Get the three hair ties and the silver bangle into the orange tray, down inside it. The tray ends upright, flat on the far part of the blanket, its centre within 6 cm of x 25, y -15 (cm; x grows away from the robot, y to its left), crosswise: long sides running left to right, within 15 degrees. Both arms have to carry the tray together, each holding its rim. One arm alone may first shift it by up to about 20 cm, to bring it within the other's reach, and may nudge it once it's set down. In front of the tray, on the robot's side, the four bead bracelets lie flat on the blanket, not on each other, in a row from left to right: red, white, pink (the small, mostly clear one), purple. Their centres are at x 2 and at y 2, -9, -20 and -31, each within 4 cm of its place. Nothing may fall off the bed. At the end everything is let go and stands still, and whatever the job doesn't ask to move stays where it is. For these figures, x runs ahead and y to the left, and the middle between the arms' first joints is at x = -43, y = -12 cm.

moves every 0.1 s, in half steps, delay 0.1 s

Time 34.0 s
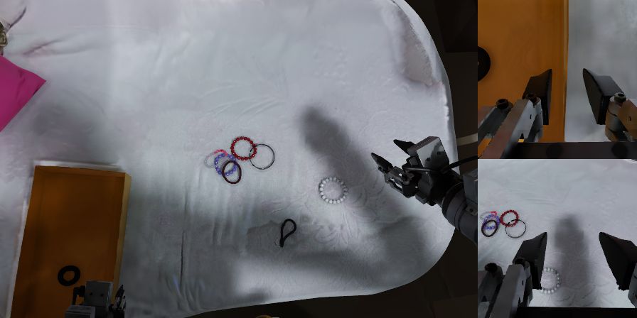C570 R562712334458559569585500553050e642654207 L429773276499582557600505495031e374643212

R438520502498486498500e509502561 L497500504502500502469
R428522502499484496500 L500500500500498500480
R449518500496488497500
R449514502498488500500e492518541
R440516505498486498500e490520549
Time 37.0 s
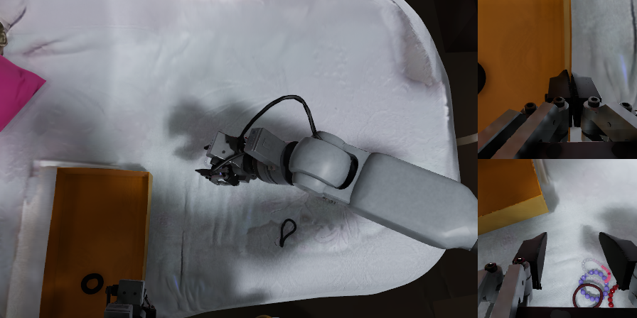C570 R474738336430567524529497596050e606672276 L444773277497583556600506497004e379656211

R458522504503488496500 L527496505
R460524507505488497500 L527496505
R452524507507486497500 L527494507
R449524502505486497500e450488535 L531494508
R462522505505488497500e459486531 L523494508
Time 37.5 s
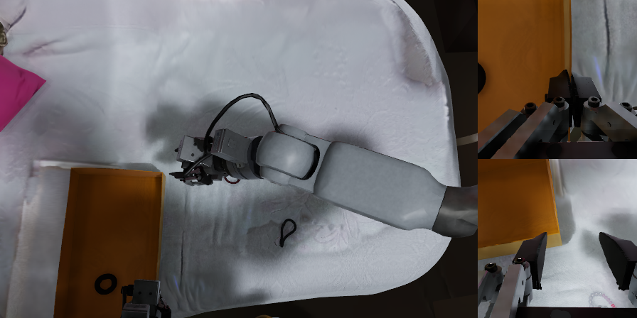C570 R461742337428567518517492598050e595672284 L451773277497583556600506497004e381661211

R475516505504490499500 L519496508
R479514502502492498500 L519496508
R483512503502494498500 L517494507
R483508505 L515494507
R487508504502496498500 L513494507
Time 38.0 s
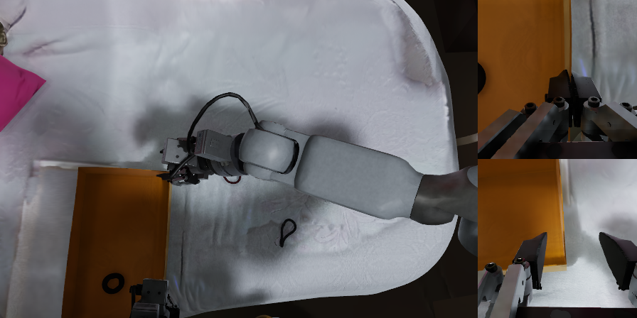C570 R452746337427567514509490599050e586670289 L455773277497583556600506497004e383665211

R489508502 L515496507
R489506502502496498500 L513496507
R489506502e488490512 L513496509
R487506502502496500500 L511496508
R493504503 L509496508
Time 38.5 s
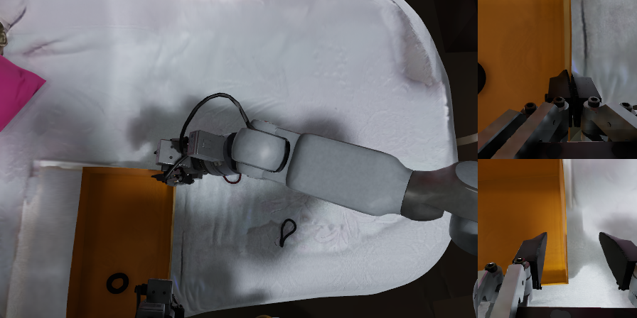C570 R449747337427567512506488599050e583669291 L457772277497583556600505497004e384666211

R502504502 L503496507
L501496506
L501496506
L501498504
hold
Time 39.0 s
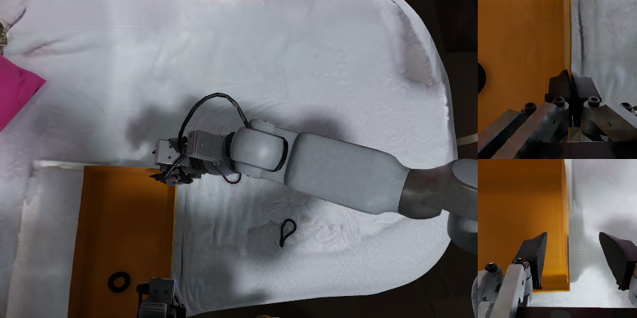C570 R449748337427567512505488599050e582669291 L458772278498582557600505496004e384667211

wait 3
R490516500500496498500
R480530500500492498500
R483552505
R495568513
R505556507
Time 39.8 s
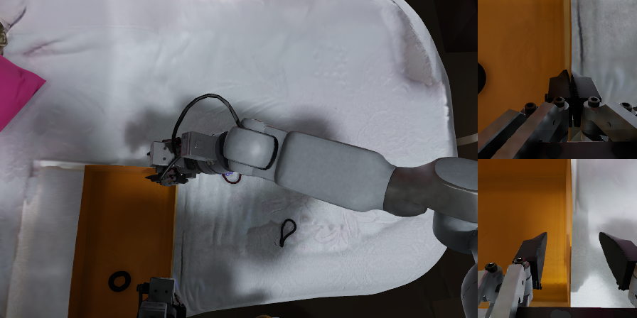C570 R445754338427567510501487599050e577669292 L458772278498582557600505496004e384667211

R504544501
R498536502
R498528498500500500460
R501516496498502500460
R498504498500502500460
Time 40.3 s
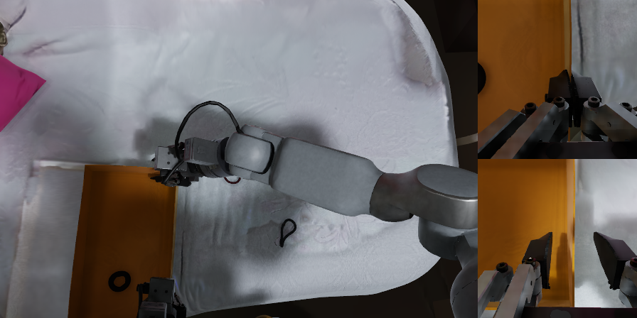C570 R446763339427568510501487599031e572672290 L458772278498582557600505496004e384667211

R498502498500500500479
R497500495498500500493
hold
hold
hold
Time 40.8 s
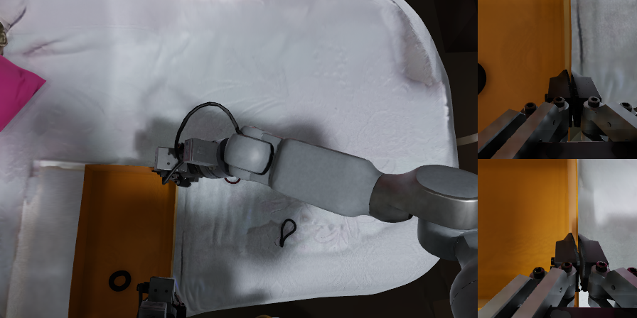C570 R446763339428568510502487599004e572672290 L458772278498582557600505496004e384666212

R500486500 L500482500498502500498
R502474502496502499496 L498466500494502499498
R502454509492504498496 L499438506492504498498
R504440513490504498496 L498420510490504498498
R502446513492502500496 L500428510494504497498
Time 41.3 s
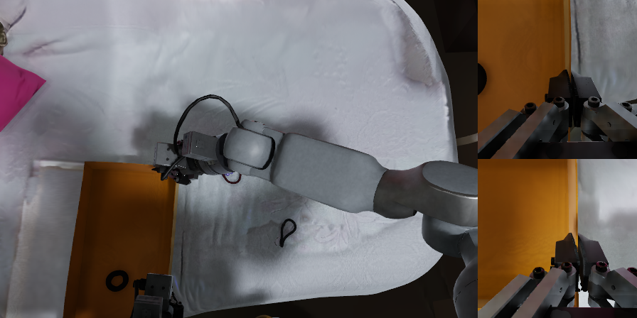C570 R447758339429570508504492600004e574671291 L458764278500585552600504493004e381662212

R502458511496502501496e509494504 L500446508496502497498
R503482505e507502497 L502474502
R501492504 L502490502
hold
hold
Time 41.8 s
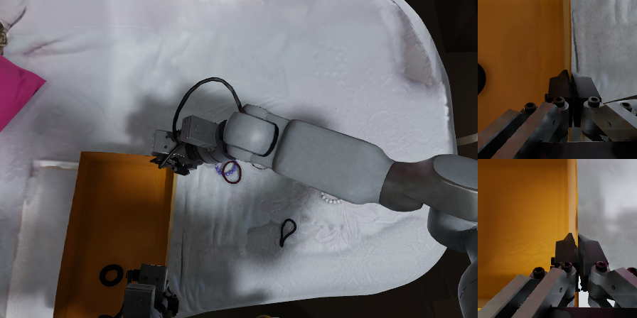C570 R447752341429570507505495600004e576669292 L458755279501587550600503492004e378655214

R522500512500506500496 L510500510500506500498
R543502522500512500496 L517500520500512500498
R559502532500518500496 L521500529500518500498
R565500535500520500496 L523500531500520500498
R566498537500520500496 L524500533500520500498
R546498525500514500496 L516500523500512500498
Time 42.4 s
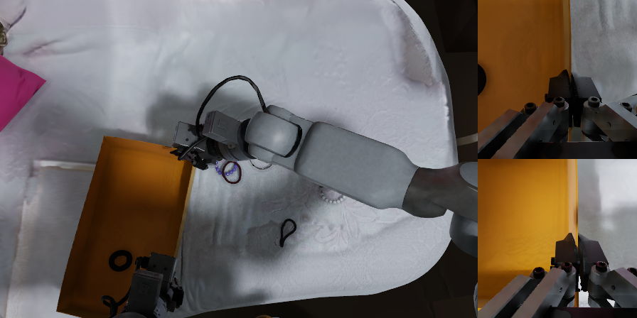C570 R459752347430570515517496598004e585670289 L462755284508587549598503479004e378656216

R546498525500514502496 L515500525500512500498
R557500529500518502496 L519500530498518500498
R568500536500522500496 L521500537500520500498
R544498525500516500496 L513500527500514500498
R546498523500516500496 L515500527500514500498
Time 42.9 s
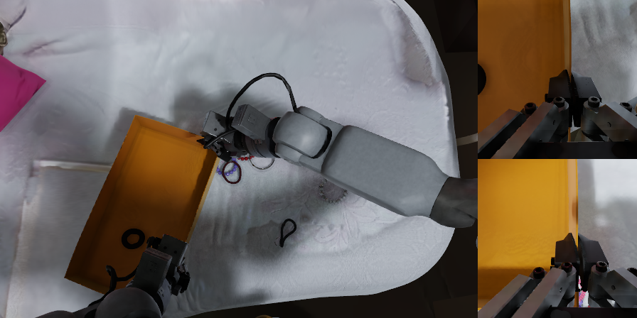C570 R473752354433570525532496595004e594671285 L467755291515587547594503465004e379658220

R557498529500520502496 L518500534500520502498
R569498534500522502496 L523500541500522500498
R543498522500514500496 L515500527500512500498
R543496521500514500496e524492492 L513500527498512500498
R556498525500520500496e531492488 L517500536498520500498e501492545
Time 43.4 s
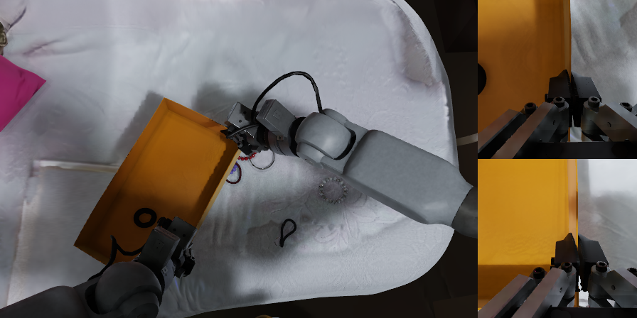C570 R486753359437570534544497590004e601671281 L470755298520587544588504453004e380659224

R570498530500522500496 L520500545500522500498e502490553
R568498529500522502496 L518500546500524502498
R570500530500524502496 L520500547500524502498
R562500526500524500496 L516500546500520502498
R564500527500524500496 L517502548498522500498e509486557
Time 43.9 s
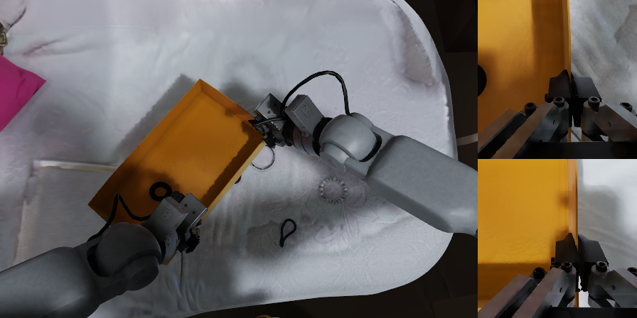C570 R503753366444570545562498578004e609671275 L476754309529588538576503435004e382658236

R568498527500526500496 L520502553498524500498e511480567
R558496526500522500496 L515500548500520502498
R559498524500522500496e518492489 L517500550500522502498
R566500525500526502496e521492488 L520500557498526500498
R555498523502520500496 L515500550498520500498e518476563
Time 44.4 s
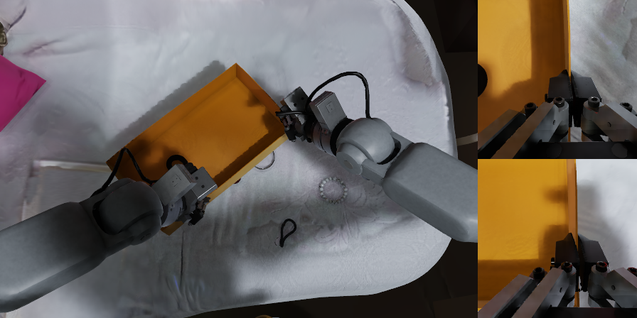C570 R519753371455570555577499564004e614671271 L481754322535588530561503421004e385655250

R553496522502522500496 L514502554500520500498e522470567
R561498524500528500496 L516502562500526502498
R549496522500522500496 L514500552500520502498
R547496521500520500496 L514500554500520502498
R553500520500524502496e507498495 L517502560498524502498
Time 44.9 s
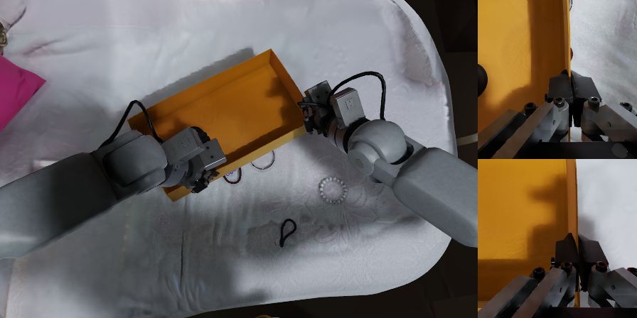C570 R531753376466570562587499549004e616672267 L485754334540589523546503411004e390650264

R547496519500522502496e506494499 L514500556498520500498
R543496521500522500496 L511500557500520500498e542478557
R547498521500524500496 L514502566500524502498e553478563
R543496522502522500496 L514498564500520502498
R539500520500522500496 L513504562500518502498
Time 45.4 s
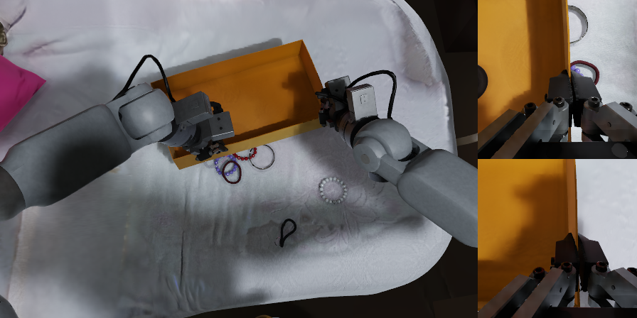C570 R545753380480571568596500529004e617672266 L490754349544589513524502403004e403646280

R539508518498524502496 L512508565498522502498
R539506520500522502496 L514506564500520502498
R527522517500516502496 L508520554499514504498
R518538512497512504496 L503534539497510504498
R515540509497510504496 L502536531497508504498
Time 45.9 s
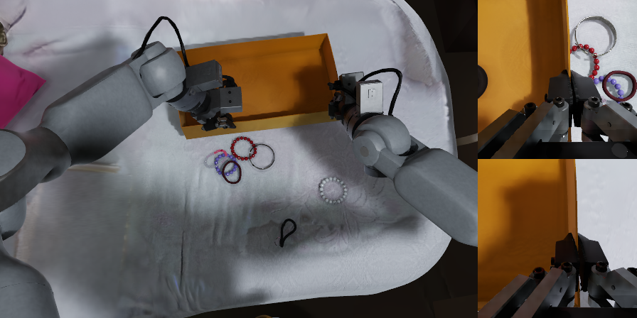C570 R553756384490571570599501513004e614675266 L494755362545589505509501400004e417646290

R511534506498508502496 L500530522498506502498
R509524506498506502496 L501522518
R506520503 L498520510498502502498
R506520503 L499518504
R504518501 L498516502
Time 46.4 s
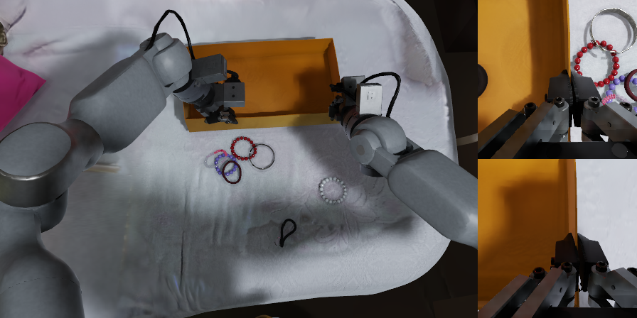C570 R555763385493572569600503507004e610677266 L495762367543590501503499400004e430651294

R502516500498502500496 L498516500
R502516500 L500516500
R504516501 L500514500498500502498
R504514501 L500512500
R504510501500502500531 L500510500500502502533
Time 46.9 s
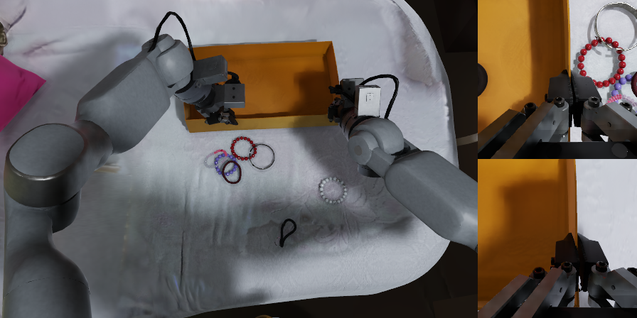C570 R555767386493573568600504507004e609678267 L495765368543590500504499400004e433652295

R502506498500502500531 L498506498500502502533
R502504498500500500525 L501504496500500500526e499512494
R500504498500500500509 L503502496500500500508e499512494
L505504493
R502504498 L503504494
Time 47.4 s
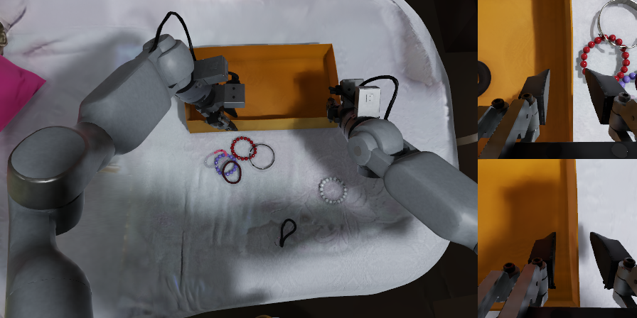C570 R555767386493573568600504506033e608679267 L494765368542591501503499400035e433654294

hold
hold
hold
hold
hold
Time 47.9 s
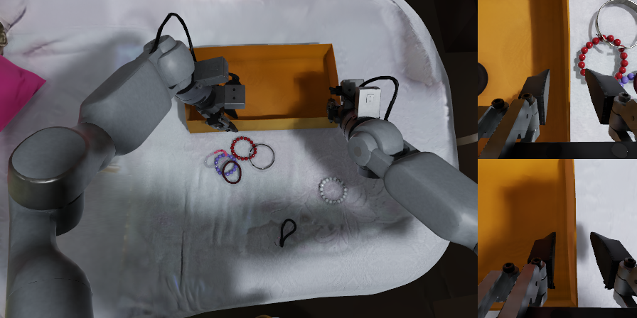C570 R556768386493573568600504506034e608679267 L495766368542591500503499400035e433654294

hold
R500474500 L500474500
R500450500 L498446498
R489420482500500502516 L481412492503496496500
R479406463498502502516 L469396482503492493500
R464436446497502504511 L459416468504490491540
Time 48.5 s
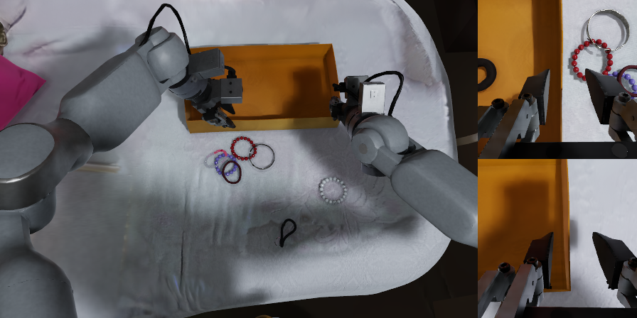C570 R556758382495574567600503504042e612677265 L491755366543590502506499400035e423649292

R457474437497502504500 L466440463504490489540e403488443
R465498430494504501500 L463454458504490489540e413498436
R478496457 L477470473503492493534
R475496459498502502500 L477470473503492493522
R476500446496504501500 L470464466504490491511
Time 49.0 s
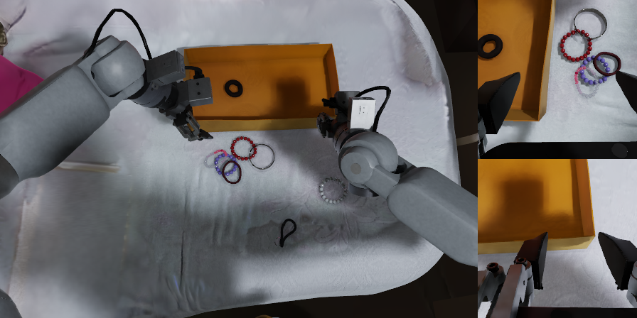C570 R550754368497576565600503501049e615678260 L481741359549587509516501401092e401644279

R464506432493502503500e501508482 L444460463504486491500
R474500456 L471472472502492492500
R476504455498502502500 L477472473502492492500
R478508443496504499500 L465464469504488491500
R465512428494502501500 L444460465504486491500
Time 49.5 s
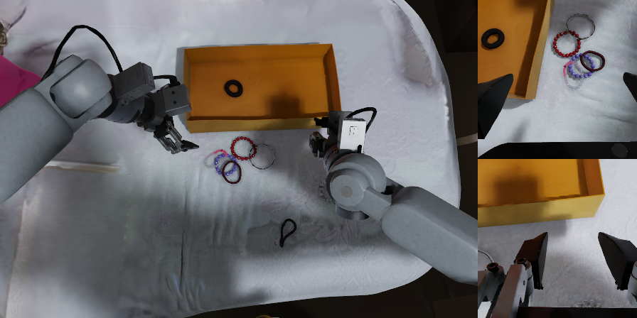C570 R545755356500578562600503497049e614680256 L472733352554582516526502403098e389641267

R475504452 L470472474503492494500
R476504455495502503500 L476470475503492494500e471498448
R476506444496504501500 L466462467504490491500e465494430
R467510430494504501500 L444462463504486491500
R475506452 L468474475503490494500
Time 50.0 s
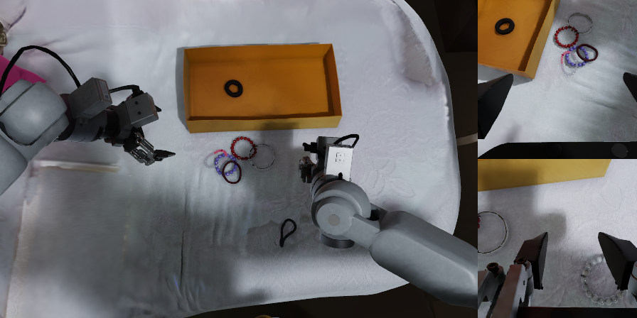C570 R540757341502581559600502494049e612684252 L460725345557578525536503407098e379638250

R476504457496502501500 L474472475503492493500
R476506446496504501500 L465462469504490491500
R465510430493504503500e477528461 L444460465503484493500
R477508453e482522468 L470472476503490494500
R478506455496502501500 L472472474503492493500
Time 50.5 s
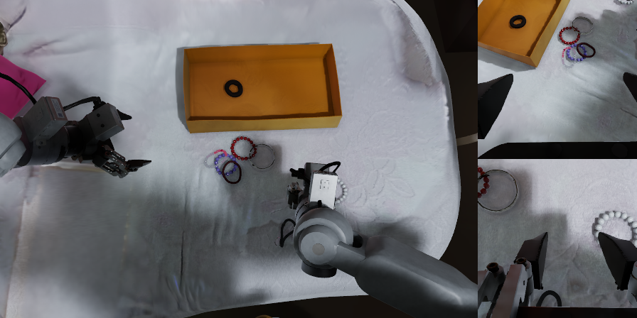C570 R533760327503584555600502491049e609689246 L450717338559573533546503411098e373632234

R481504450496504499500 L463464470504490491500
R468508433496504501500 L441460466505486493500
R477506453 L468472477503490494500
R478506455496502501500e481518464 L470474476503490494500
R480506453e476522457 L468468474503490493500
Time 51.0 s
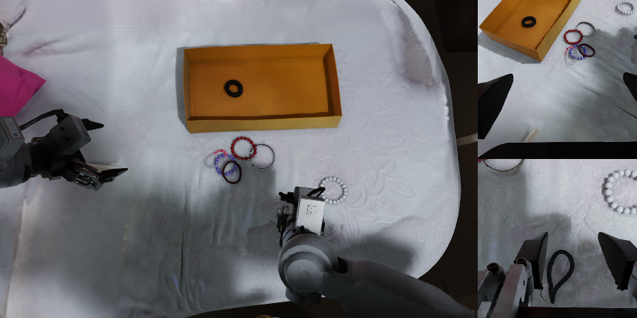C570 R529762315505585552599501488049e605693240 L441709332561568541554502416098e371626220

R475508448493502503500 L458472474503490494500
R483504460496504501500 L474476479503492494500
R487500473 L479482482501494494500
R487502475498500502500e484512468 L480486486501496496500
R490502480e482512466 L484490489500496498500
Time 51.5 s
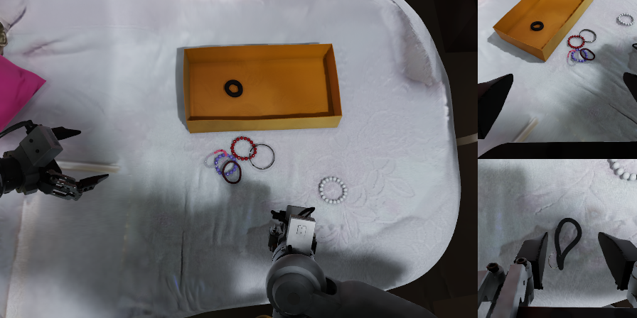C570 R525764305506587550599501485049e600696233 L434702327561564546559501420098e371620210

R493502484498502502500 L485490491500496498500
R496500489 L489492492500496498500
R496498491 L489492492
R494498491e483508470 L491494492500496498500
R492500488498502500500e478510465 L491492492
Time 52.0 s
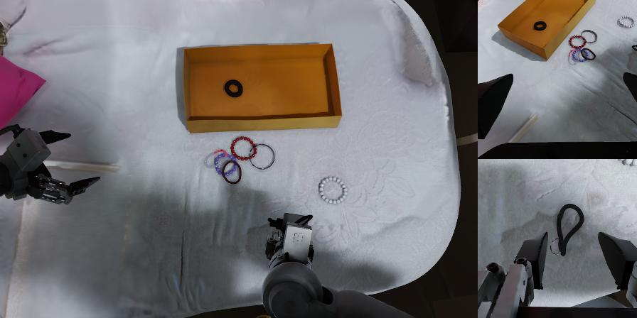C570 R524764301507587549599501485049e598697228 L431700325561563548562501421098e371618206

R494502489 L491494492502498498500
L495496495
L496500497
hold
hold
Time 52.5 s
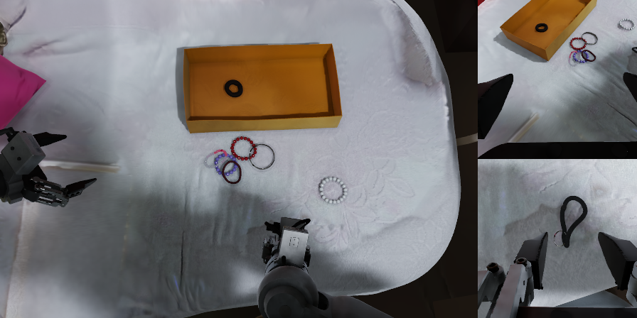C570 R522764299507588548599501484049e595699224 L430699324561562550563501422098e372617204

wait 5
R502520509
R505542517500498500500
R508552524500496500500
R511550527e493502493
R510542524e486506487
R505538515
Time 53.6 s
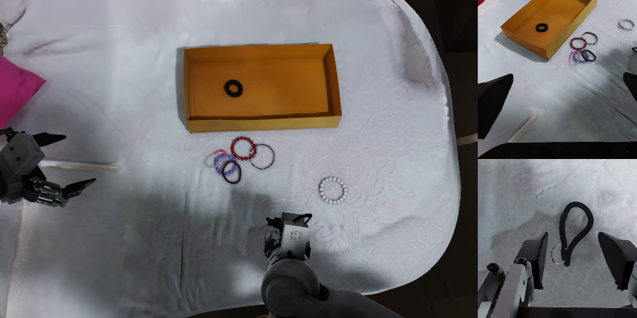C570 R523773304505587548599501486049e595699225 L429699324561562550563501422098e372617204

R504522509
R503506507
R501500504502500500460
R501500504502500500460
R502502502500500500461
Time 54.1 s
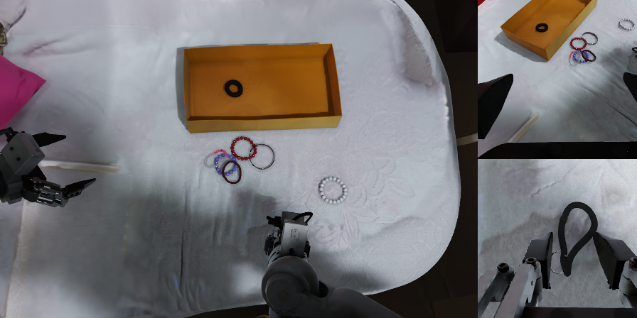C570 R524778306506588548599501486030e593699224 L429699324561562550563501422098e372617204

R498500502500500500480
R498498502500500502494
R498498502500500502494
R500498502500500500494
R500480502
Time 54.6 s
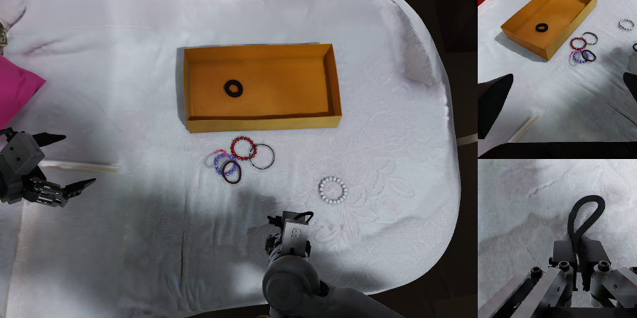C570 R524778306506588548599502486007e594699224 L429699324561562550563501422098e372617204

R498462500
R496432501
R498414502e494502480
R498412502e490504480
R496422497
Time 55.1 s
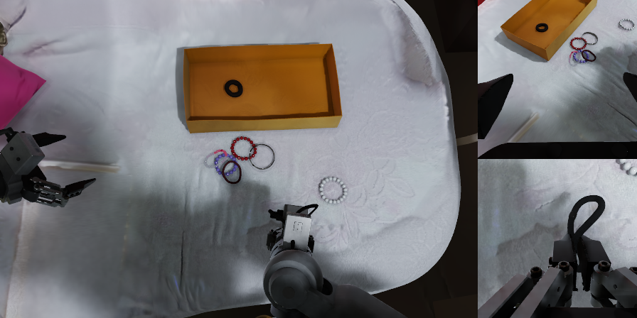C570 R524764306506588548599500486007e593699223 L429699324561562550563501422098e372617204

R496456497
R496484499
R500500498
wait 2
R504498521500496500494
R508496544502492500494
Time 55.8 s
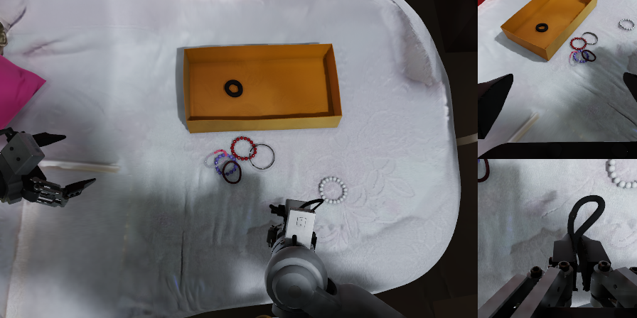C570 R524757306505588548599501487007e593700223 L429699324561562550563501422098e372617204

R515492570504490501494
R516494574504488499494
R518492577504488499494e535480570
R516494574502488500494e540474577
R519492579504488499494
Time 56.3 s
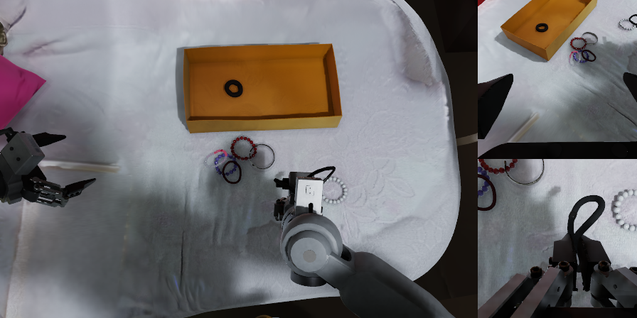C570 R526755322499587550600503497007e598697234 L429699324561562550563501422098e372617204

R516494574504488499494
R517496572502488498494e531466569
R518494577502488498494e536458576
R519492579505488497494
R517496572502488498494
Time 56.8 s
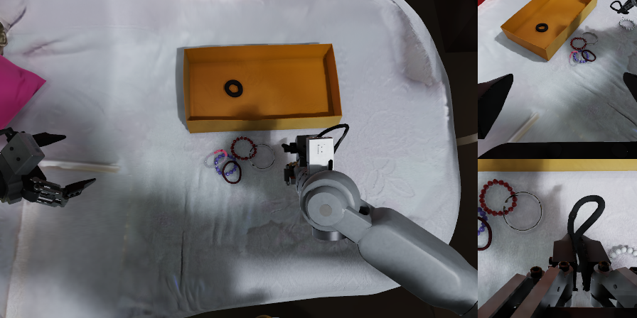C570 R529753341493585552600503508007e605689250 L429699324561562550563501422098e372617204

R517498572502488498494e525456560
R520498575504488499494e528448567
R522498578505486497494
R520502573502488498494
R518502573502488498494
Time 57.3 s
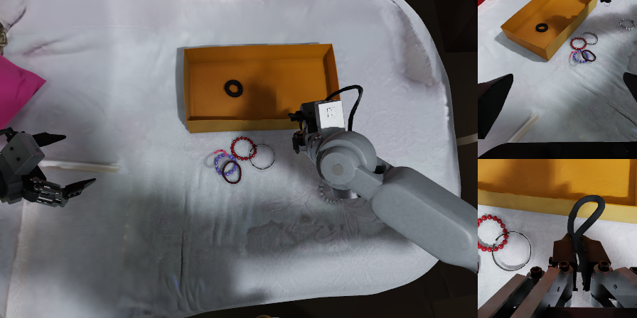C570 R532752357487584553598503520007e610680263 L429699324561562550563501422098e372617204

R522504576502488498494e509450557
R522504576502488498494e509444561
R528502579503490496494
R523516572503490496494
R517530569503490496494
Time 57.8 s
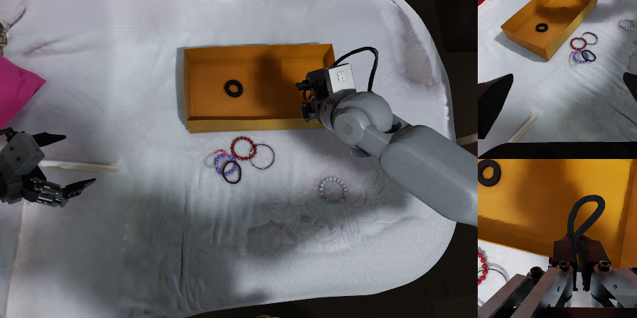C570 R535752378480583553595503532007e610670275 L429699324561562550563501422098e372617204

R516536562502492498494e480462549
R514546543e478470543
R517552528
R506556511499498496494
R504544509
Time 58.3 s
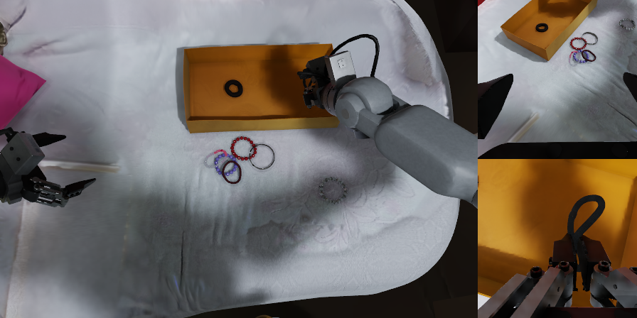C570 R536761389477582553593502537007e604665284 L429699324561562550563501422098e372617204

R507536507
R505530505e487492514
R504528501e489490514
R504520503
R503514505
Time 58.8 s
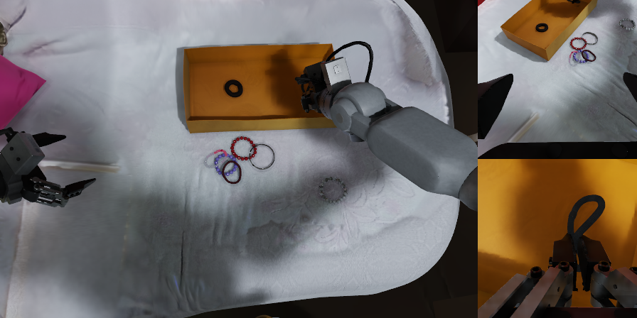C570 R536769390478582553593501537007e600665286 L429699324561562550563501422098e372617204

R501514504
R502516502
R502516500
R502512498500498500540
R502508498500498500540e500488508
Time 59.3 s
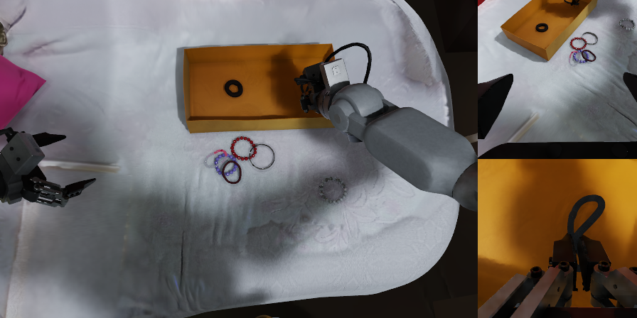C570 R536772391478582553593501537010e598666287 L429699324561562550563501422098e372617204

R502506498500500500536e500488508
R506502501500500498517
R506500503500500498506
R506500503
hold
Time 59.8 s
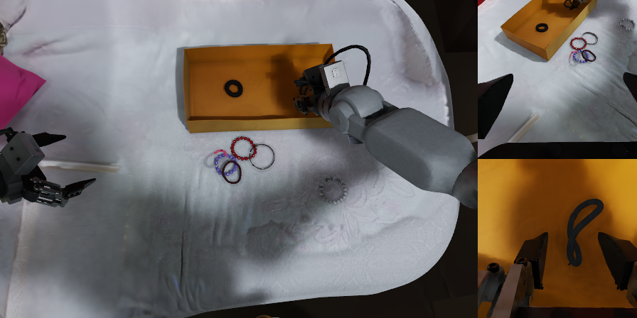C570 R536773391477582553593501538049e598665288 L429699324561562550563501422098e372617204

hold
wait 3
R501474496
R502448490
R496414477
R485394462
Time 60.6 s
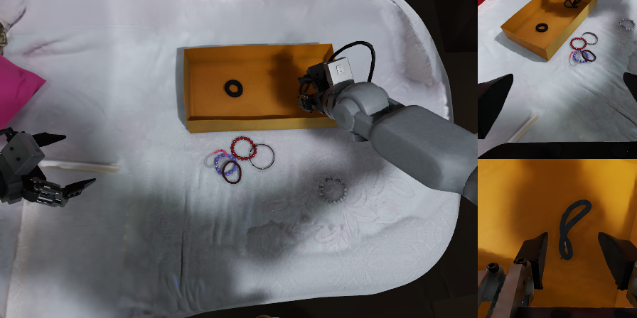C570 R538769390479583552593500537049e601663288 L429699324561562550563501422098e372617204

R468424445498496502473
R455462436496494501473
R455488426494494501480e515486497
R473496450496498499494e511480504
R476502455498496498500
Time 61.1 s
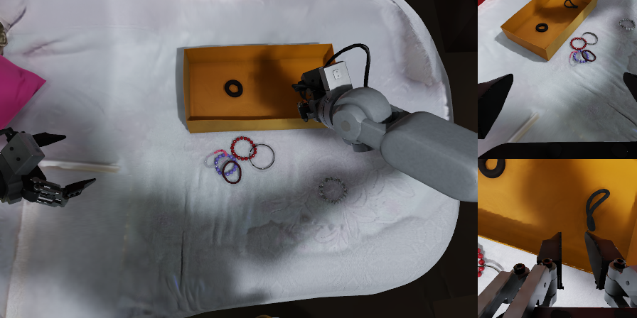C570 R533755376478584549592502538023e611658284 L429699324561562550563501422098e372617204

R472506444498496500500
R463512426494496499500
R474512446494496499500e499494504
R473514452e497494507
R478516455498498498500
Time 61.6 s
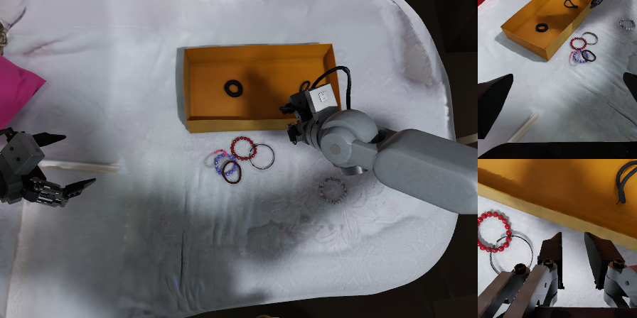C570 R527756364478586547592502540023e612657284 L429699324561562550563501422098e372617204

R474522444496496497500
R475518452496496499500
R483514464
R487512473e495494507
R488514475498500500500e494492511
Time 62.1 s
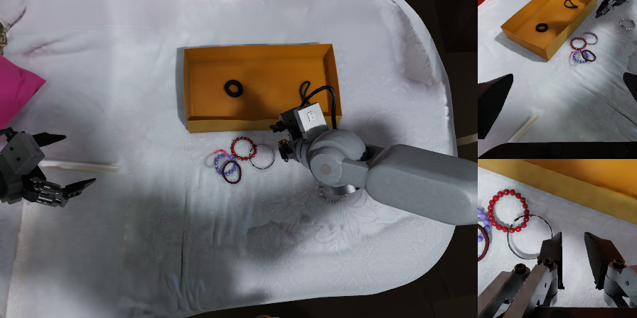C570 R522760355478587545591501541023e611658284 L429699324561562550563501422098e372617204

R490510480
R490504486498498500500
R491506484
R491508482
R489510482
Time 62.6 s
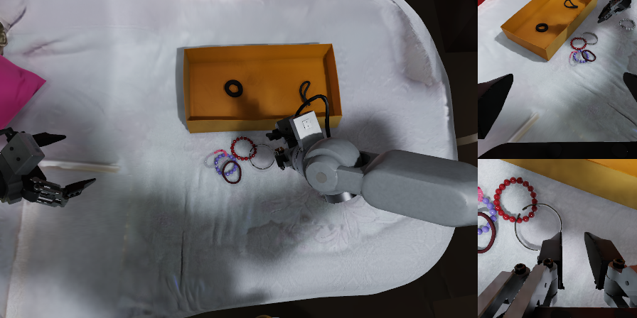C570 R521761351479587544591501542023e610658286 L429699324561562550563501422098e372617204

R493508484e495494507
R496504491e496490509
hold
hold
hold
